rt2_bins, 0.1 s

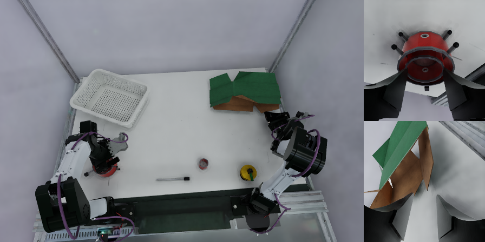R 410 -463 57, 95 -15 -26, -30 -60 -74, 45. L 213 346 57, 8 -15 -99, -89 -45 0, 67. Camera -85 13 959, 48 -3 -88, -6 -100 0

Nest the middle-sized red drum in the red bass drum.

0 128 128 128 128 128 128 129 129 129 129 128 126 127 182
